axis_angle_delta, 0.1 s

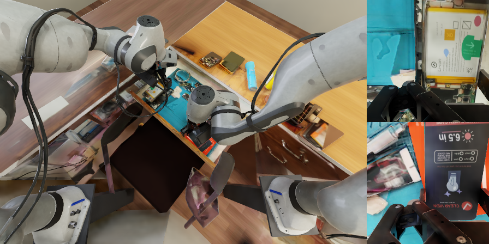R 312 -75 9, 0 0 -100, -57 82 1, 71. L 544 82 69, 0 0 -100, 67 74 0, 71. Camera 83 5 734, 35 -5 -93, -4 -100 3

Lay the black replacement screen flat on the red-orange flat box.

right position: 0.2 0.1 0.1; rotation: 0.29 -0.94 0.17 0.3; gripper: 3.6
left gripper: 3.1
